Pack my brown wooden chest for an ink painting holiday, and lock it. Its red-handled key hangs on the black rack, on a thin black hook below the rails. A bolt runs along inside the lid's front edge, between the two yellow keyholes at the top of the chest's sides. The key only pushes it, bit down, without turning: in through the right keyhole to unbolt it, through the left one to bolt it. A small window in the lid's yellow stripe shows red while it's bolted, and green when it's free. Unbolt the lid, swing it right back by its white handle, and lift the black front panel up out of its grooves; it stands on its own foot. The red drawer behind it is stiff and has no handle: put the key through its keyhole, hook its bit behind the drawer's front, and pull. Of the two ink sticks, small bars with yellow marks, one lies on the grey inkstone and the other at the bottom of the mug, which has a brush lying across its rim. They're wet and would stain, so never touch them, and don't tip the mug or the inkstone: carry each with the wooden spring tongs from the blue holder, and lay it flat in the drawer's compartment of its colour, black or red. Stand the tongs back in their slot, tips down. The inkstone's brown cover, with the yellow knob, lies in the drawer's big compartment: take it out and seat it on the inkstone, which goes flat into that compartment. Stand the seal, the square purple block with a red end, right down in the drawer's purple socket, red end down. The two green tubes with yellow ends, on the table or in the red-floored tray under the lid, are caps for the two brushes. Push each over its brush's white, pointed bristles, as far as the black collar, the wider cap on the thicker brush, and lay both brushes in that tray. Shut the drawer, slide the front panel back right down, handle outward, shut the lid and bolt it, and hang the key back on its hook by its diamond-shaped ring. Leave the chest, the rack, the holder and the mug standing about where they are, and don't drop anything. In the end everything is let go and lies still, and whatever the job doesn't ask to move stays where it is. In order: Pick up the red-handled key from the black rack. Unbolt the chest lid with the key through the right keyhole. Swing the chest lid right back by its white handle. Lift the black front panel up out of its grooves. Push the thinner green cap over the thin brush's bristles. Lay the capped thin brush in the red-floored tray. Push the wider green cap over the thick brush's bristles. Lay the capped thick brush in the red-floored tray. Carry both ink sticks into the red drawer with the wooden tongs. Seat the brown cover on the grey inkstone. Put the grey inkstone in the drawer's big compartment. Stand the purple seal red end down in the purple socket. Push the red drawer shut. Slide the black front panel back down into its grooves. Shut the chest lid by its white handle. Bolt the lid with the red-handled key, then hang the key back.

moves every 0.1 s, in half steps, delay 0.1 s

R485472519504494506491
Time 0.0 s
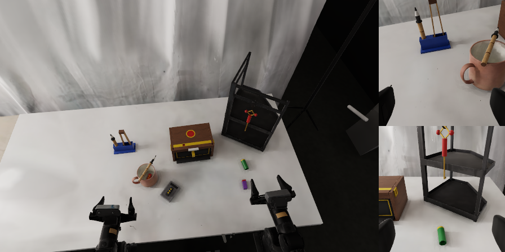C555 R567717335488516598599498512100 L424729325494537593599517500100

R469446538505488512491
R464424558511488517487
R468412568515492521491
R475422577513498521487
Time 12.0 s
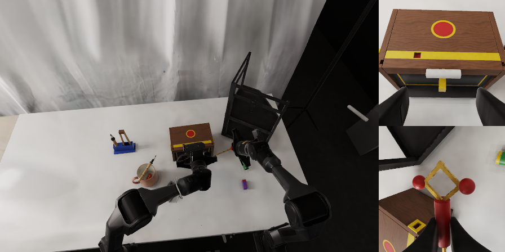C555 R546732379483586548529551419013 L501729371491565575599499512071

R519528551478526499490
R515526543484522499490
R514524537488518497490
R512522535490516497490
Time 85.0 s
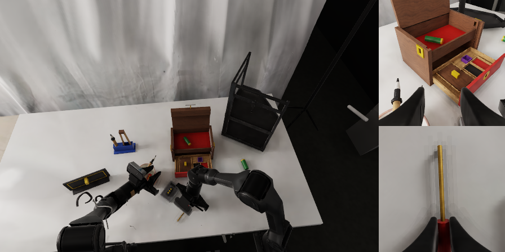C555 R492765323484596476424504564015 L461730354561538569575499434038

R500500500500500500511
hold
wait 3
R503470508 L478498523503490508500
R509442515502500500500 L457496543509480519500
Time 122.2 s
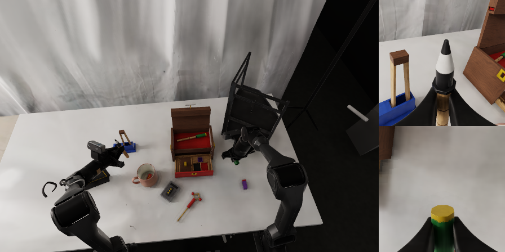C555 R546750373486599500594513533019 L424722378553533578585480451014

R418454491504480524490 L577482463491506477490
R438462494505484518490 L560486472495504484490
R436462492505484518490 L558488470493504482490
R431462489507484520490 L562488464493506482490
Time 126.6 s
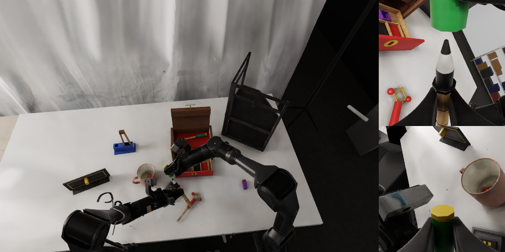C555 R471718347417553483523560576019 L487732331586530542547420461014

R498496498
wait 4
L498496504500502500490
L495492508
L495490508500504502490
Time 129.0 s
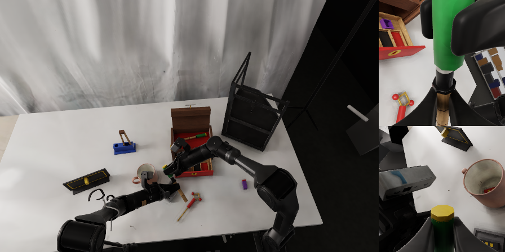C555 R471717346417553483522560577019 L483728336587532539547421460014

L491478521
L491478519
L489478521
L487478521
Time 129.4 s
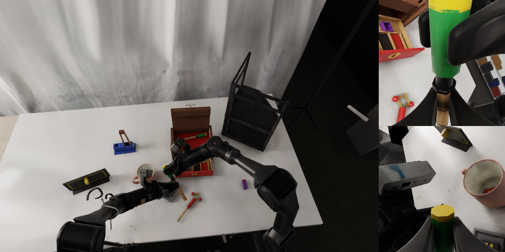C555 R471717346417552483522560577019 L482727336587532538546421460014

L488478523
R502502498 L486476525502494498490
R504504496 L486474529502494498490
R502502498 L489480521
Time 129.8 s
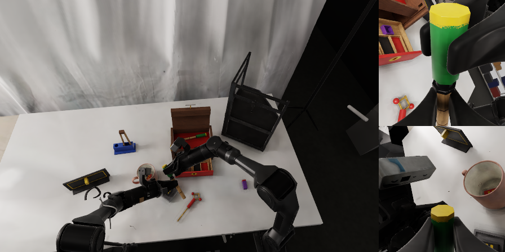C555 R471717347416552483522560577019 L481725338587532538546421460014

L491484517
R502502498 L493484518502494498490
L493484518504494498490
L493484518504494498490
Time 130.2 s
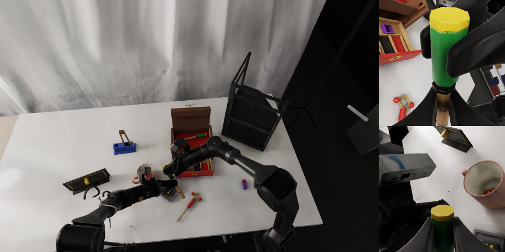C555 R471717347416552483522560577019 L481725338587532537546421461014

L493484520504494498490
L493486516502494498490
L497490510
L497492510
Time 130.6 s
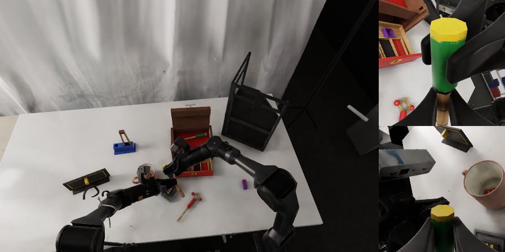C555 R471717346416552483522560577019 L480724339587532538547421461014

L497494508
L497494508
R502502496 L498496506
R502504496 L498496506
R502504496 L498496504
R502504494 L498498504
R502504494 L498498504
R502506494500498498518
R502506494500498498518
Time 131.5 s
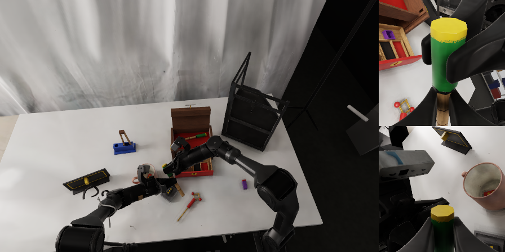C555 R471716347416552484523560576021 L480723340586532539547421460014

R502506494500498498514
R498496504 L509510485498506500490
R496496504 L509510483498508502490
R496496504 L509510483498506502490
R498496504 L507510484498506500490
R523480512 L505510486
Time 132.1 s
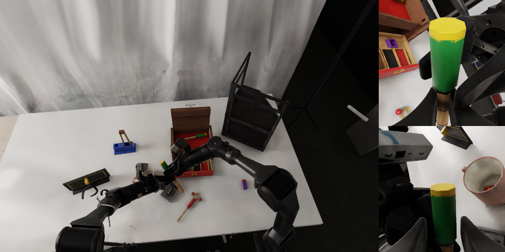C555 R471718346417553482522561576035 L479722342585530542547421461014

R549466517 L505508490
R545468513 L503506492
R549488513497506492500 L496504526498492504490
R549510511493510486500 L488500557498480506490
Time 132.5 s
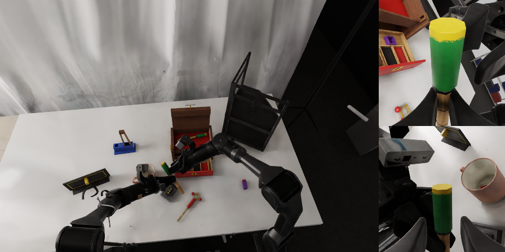C555 R477714348417554483522559577035 L480722341586531541547421461014

R557522514489514481500 L483498583497472508490
R543516511493510486500 L483494571498476504490
R543522511493512484500 L481492573498474502490
R547530511491514479500 L479490581496470502490
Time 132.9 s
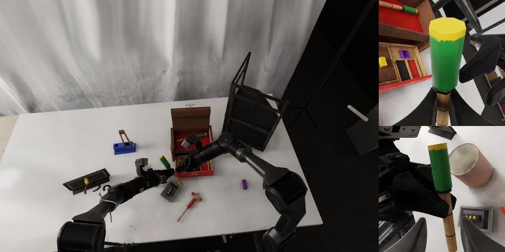C555 R485718349422561485532560573035 L478723351580534550554422467014

R553538513489518477500 L474488591496466504490
R561542516488520473500 L470484596494462502490
R565544516488522473500 L468484596494460502490
R559538518492522475500 L468486586494462500490
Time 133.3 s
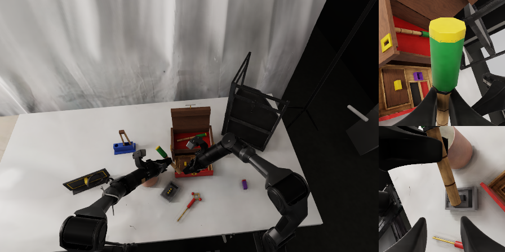C555 R494725350431571486547559566035 L474721365569537563560423479014

R565540516492524473500 L468484586492460497490
R571542517492526471500 L466484588490460497490
R563534516494524476500 L471484574490466495490
R565534518494524476500 L470486568490464495490
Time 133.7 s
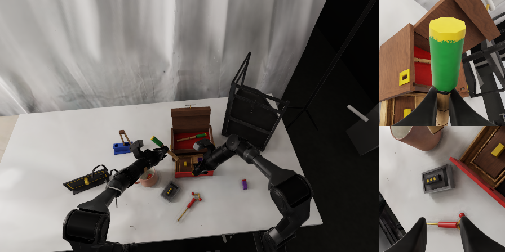C555 R504732350441580488562554558035 L469720378555540573563423494014

R571536517494526474500 L470486568488462493490
R563530516496524476500 L472488558488466493490
R569530514496526476500 L472488556486468493490
R575532513498528474500 L474490554485466491490
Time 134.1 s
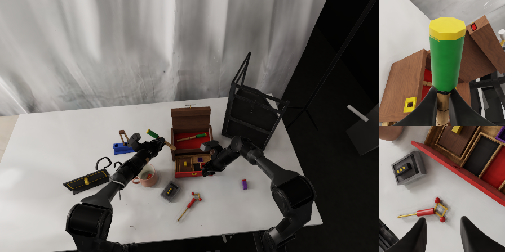C555 R514737351452587490574546549035 L465719387543543579561422509014

R567528512497526478500 L479490547487470491490
R571528513498526476500 L481492543485468489490
R577526511498528474500 L481494541483466487490
R569522511500524476500 L486494535485470487490
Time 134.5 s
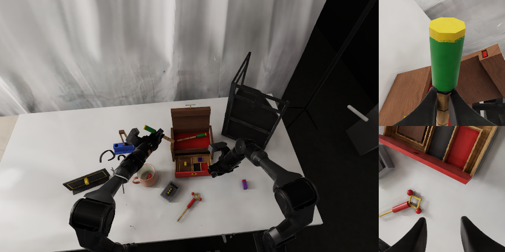C555 R526742351464593493585536538035 L462719394532548582555420526014

R574522509500526476500 L488498529481472487490
R580522507502528474500 L492500528479472487490
R572518507501526478500 L494498524483476489490
R576518507502528476500 L499500518479474487490
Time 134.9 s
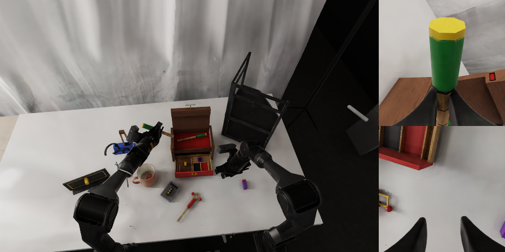C555 R538746351477597495594523526035 L461720398523555580545421541014

R582518505502528474500 L503502514477474484490
R572514505504526476500 L503502510479476485490
R576512503506526474500 L510504507477478482490
R582512503506528474500 L516506503475478482490
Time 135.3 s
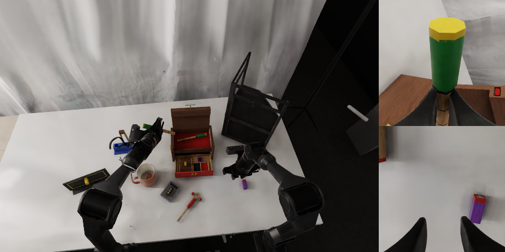C555 R549748350490599496598510515035 L462721399518562576534423555014

R574510503506526476500 L516504501477480482490
R546506505505518486500 L524506496473480482490
R522502507504510494500 L533510492467480480490
R507500508504506498500 L547512487462480475490
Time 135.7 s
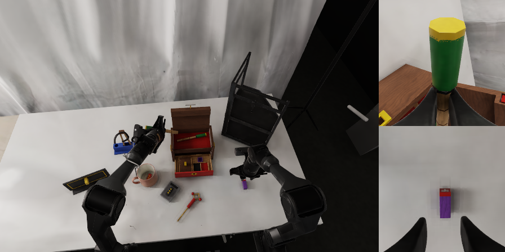C555 R558750349500600497600500506035 L466724399516571568520430568014

R505498508 L557514482460480473490
R505498508 L568518476458484473490
R503498508 L576518475456486475490
R504498506 L582524479457490477490
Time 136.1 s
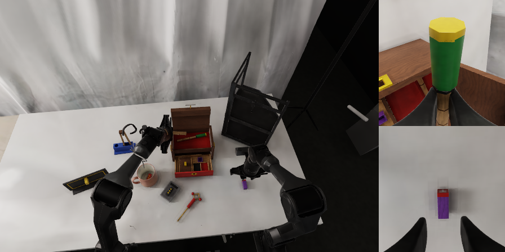C555 R558750350500600498600500505035 L477727396521582553505445583014

R502498504 L579524485461494479490
L569522488467496482490
L557518490473498486490
L545514491479498489490
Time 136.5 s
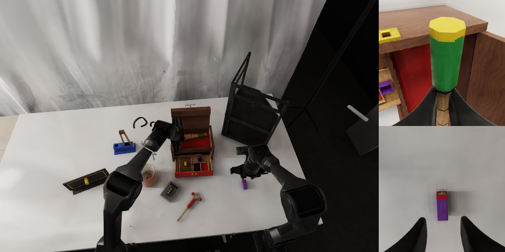C555 R558749350500600499600500504035 L489733395529588537500461592014

L537510492483498491490
L531506492484498493490
L524504494486498493490
L520502493488498493490
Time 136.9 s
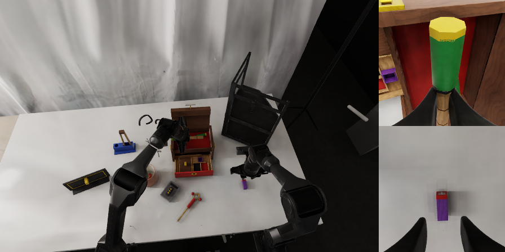C555 R558749350500600499600500504035 L494736394532590530498469595014

L518500495490498495490
L518498495492498495490
L518498493492498495490
L516498493492498495490
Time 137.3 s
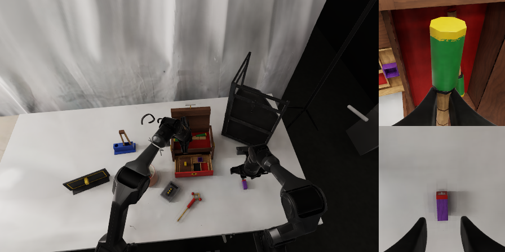C555 R558749350500600499600500504035 L497737394534590527498472596014

L510496495494498496490
L504494496
L502492496
L502492496
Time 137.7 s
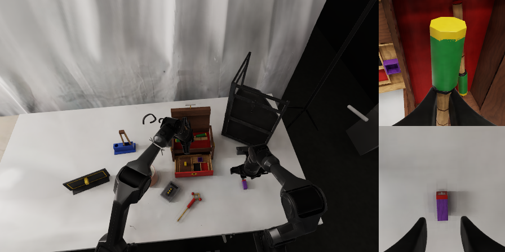C555 R558749350500600499600500504035 L498738394535590526497474596014

L500492498
L500492498
L500492498
L500494498
L500496498
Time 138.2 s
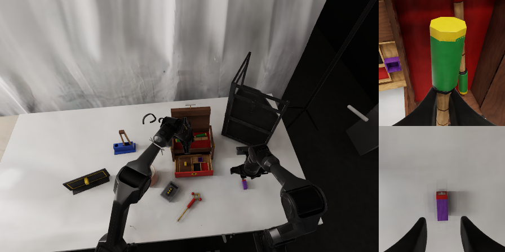C555 R558749350500600499600500504035 L498737393535590525497474597014

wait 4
L500516504
L502532506
L502542506
L500540504
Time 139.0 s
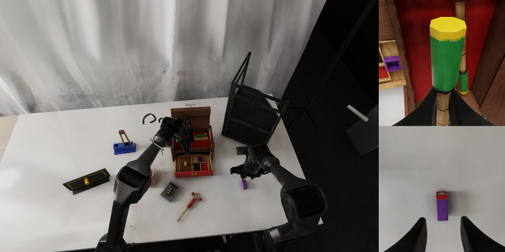C555 R558749350500600499600500504035 L499739394536590525495475597014

L500540504
L500534504
L500534504
L498534504
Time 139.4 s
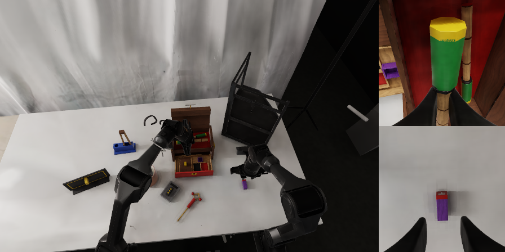C555 R558749350500600499600500504035 L499743394536590525495475597014

L498534504
L500532504
L500532504
L498526502
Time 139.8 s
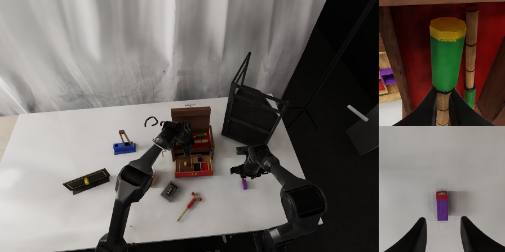C555 R558749350500600499600500504035 L499746394536590525495475597014

L498522500
L498516500
L498514502
L498514500
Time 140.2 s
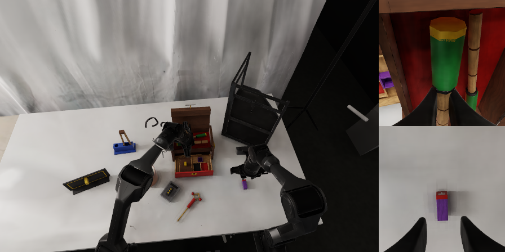C555 R558749350500600499600500504035 L499747394536590525495475597014

L498514500
L498512500
L498508500
hold
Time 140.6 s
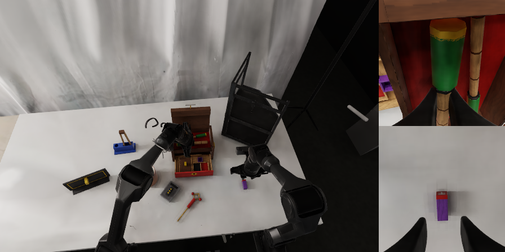C555 R558749350500600499600500504035 L499748394535590525496475597014

hold
hold
hold
L500500500500500500514
L500500502500500500511
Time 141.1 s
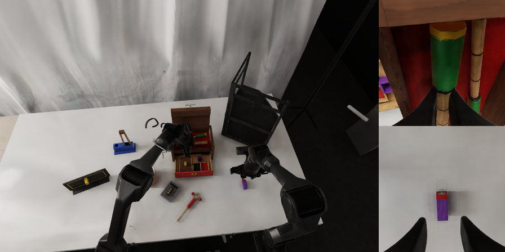C555 R558749350500600499600500504035 L499749394535590525496475597016

L500500502500500500508
hold
hold
hold
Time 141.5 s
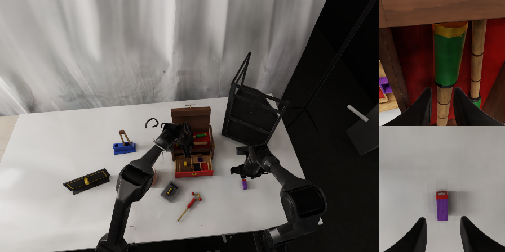C555 R558749350500600499600500504035 L499749394535590525496475597024

L488472493
L477444484
L465422478
L460412473502502502500
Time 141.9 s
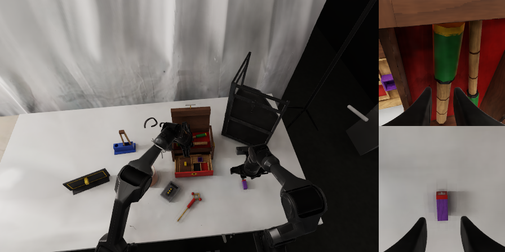C555 R558749350500600499600500504035 L497743393536590525496474597024

L434416466509512509500
L409424458515522515500
L396442463521528521507
L398456473523530524507
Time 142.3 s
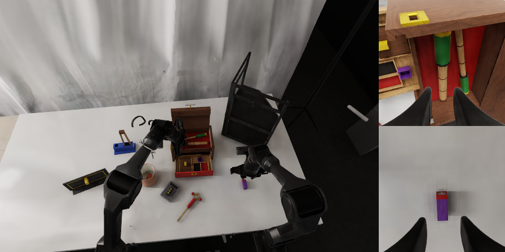C555 R558749350500600499600500504035 L485730388534590528506468595027

L425474483517524519500
L430480493519524521500
L426482497523528524500
L418484501524532528500
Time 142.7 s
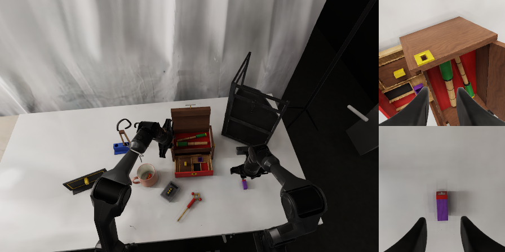C555 R558749350500600499600500504035 L474727386529590531523461589030

L416486505526534530500
L417490507524534532505
L419492507524536532505
L421492507522536531500
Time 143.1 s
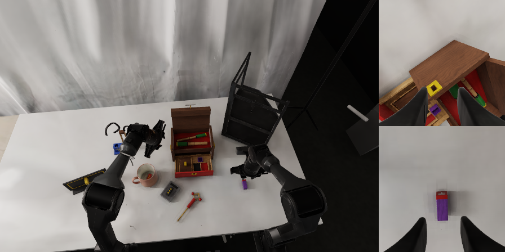C555 R558749350500600499600500504035 L461727387522590537546457578035

L422492505522536533500
L424492503520534533500
L424490501520534535500
L424490499518534535500
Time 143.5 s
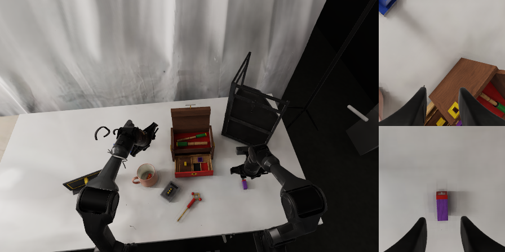C555 R558749350500600499600500504035 L449727388516589542567459562035

L424492497518536535500
L426492495516536537500
L428492497516536537500
L430492499514534537506
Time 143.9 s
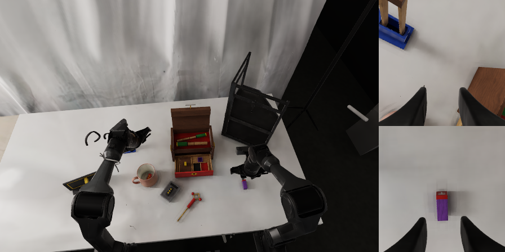C555 R558749350500600499600500504035 L438727387508588546584469544035

L430494501512534539506
L431494510510534537506
L437496516508530535500
L451496515508524527500
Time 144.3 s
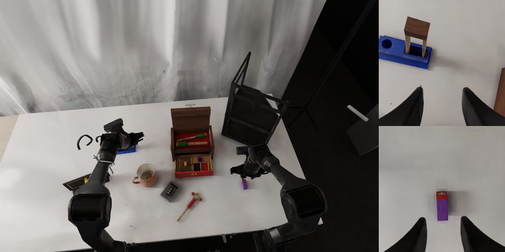C555 R558749350500600499600500504035 L427727388501587549595484526043

L463500520507518522505
L469502522505514518505
L473502522501510516500
L477498521503508512500
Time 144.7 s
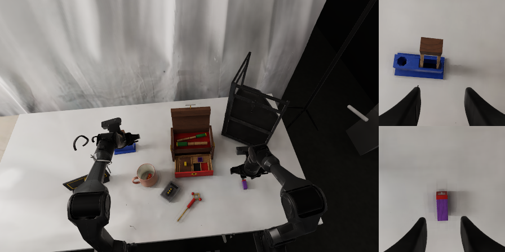C555 R558749350500600499600500504035 L423728390498586551598493517047

L479496519503508510500
L481496517503508510500
L481496519503508510500
L481496519503506510500
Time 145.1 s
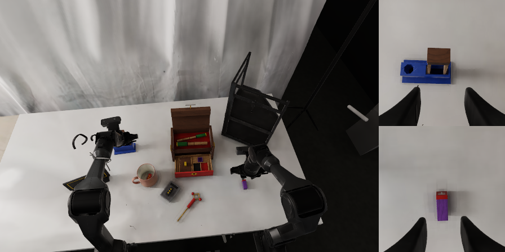C555 R558749350500600499600500504035 L420728392496586551599497513047

L483494515503504508500
L487494511504502504500
L492494507
L493494508
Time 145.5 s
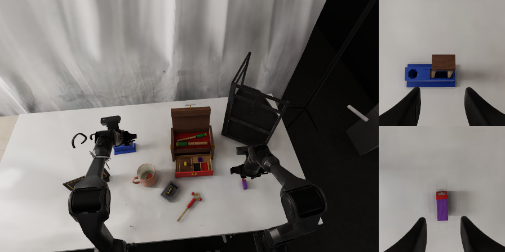C555 R558749350500600499600500504035 L419728393495586551599500510047

L495494508
L496494506
L496494506
L498496504
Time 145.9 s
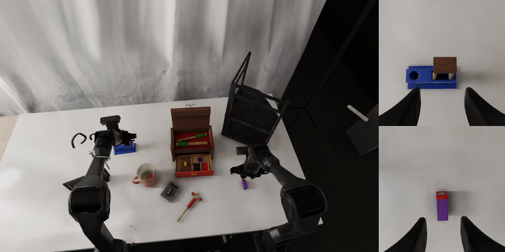C555 R558749350500600499600500504035 L418728394495585552599500510047

hold
hold
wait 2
L501522514
L500538524
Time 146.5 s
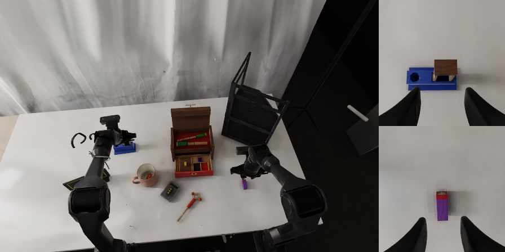C555 R558749350500600499600500504035 L418728395495585552599500511047

L502548530
L503534520
L505526518
L505520516
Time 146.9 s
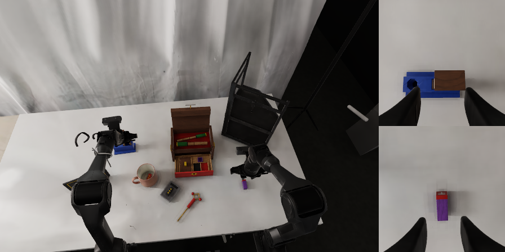C555 R558749350500600499600500504035 L417735399494585552599500511047

L505520516
L505520514
L505516512
L505514510
